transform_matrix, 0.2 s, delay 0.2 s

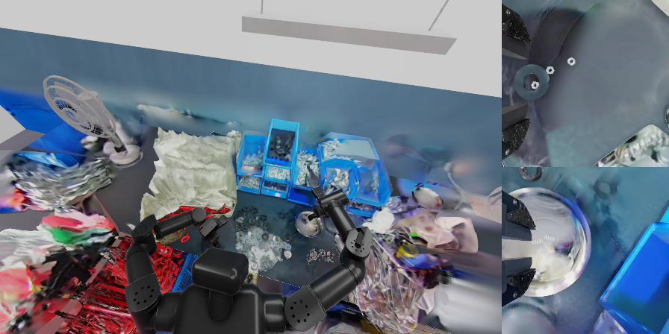R 506 -489 137, 19 7 -98, 35 -94 0, 21. L 364 135 23, -1 1 -100, -64 -77 0, 55. Camera -48 -65 1234, 66 -2 -75, 1 -100 3
right matrix: 0.918 0.348 0.192 0.506 0.340 -0.938 0.071 -0.489 0.205 0.000 -0.979 0.137; gripper: 0.021
left matrix: 0.769 -0.639 -0.006 0.364 -0.639 -0.769 0.009 0.135 -0.010 -0.004 -1.000 0.023; gripper: 0.055

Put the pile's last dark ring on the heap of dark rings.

right matrix: 0.918 0.348 0.192 0.506 0.341 -0.938 0.071 -0.489 0.204 0.001 -0.979 0.137
left matrix: 0.771 -0.637 -0.005 0.366 -0.637 -0.771 0.006 0.133 -0.007 -0.002 -1.000 0.007; gripper: 0.056
